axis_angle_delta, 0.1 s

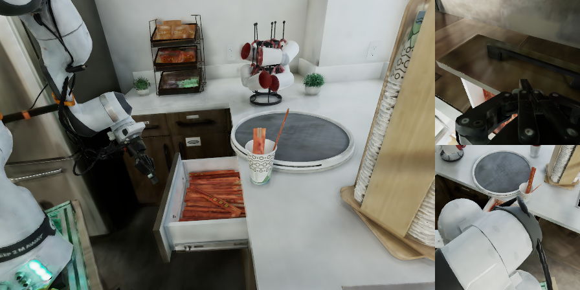R 354 79 -39, 11 -64 -76, 52 69 -50, 0. Camera 197 -593 459, 47 73 -50, 81 -58 -7

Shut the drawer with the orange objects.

position: 1.1 0.3 -2.9; rotation: 0.46 0.26 0.85 1.1; gripper: 0.0
